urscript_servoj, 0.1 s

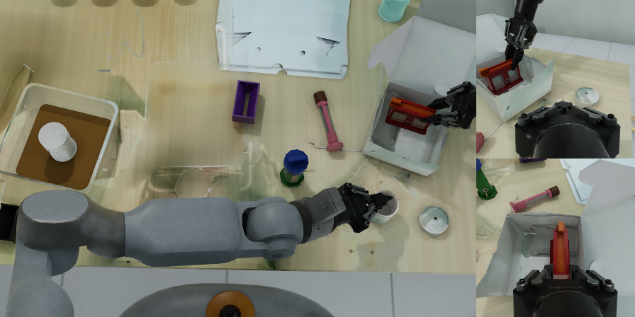R joints 15 46 -93 36 58 11 -63, 601 -393 62, 16 48 -87, 95 -31 0, 26. L joints 11 -79 67 -88 -62 17 -17, 415 -303 76, 33 -79 -52, -92 -39 0, 1. Camera 91 -19 1251, 32 1 -95, 3 -100 0
servoj([0.2686, 0.7942, -1.6188, 0.6290, 1.0169, 0.1928, -1.0943]) # right
rq_move(190) # right
servoj([0.2005, -1.3805, 1.1646, -1.5324, -1.0836, 0.2891, -0.2880]) # left
rq_move(252) # left

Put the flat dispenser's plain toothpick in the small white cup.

servoj([0.2497, 0.7941, -1.5946, 0.6204, 1.0076, 0.1913, -1.0951]) # right
rq_move(255) # right
servoj([0.2196, -1.3821, 1.1619, -1.5175, -1.0635, 0.2884, -0.2781]) # left
rq_move(255) # left
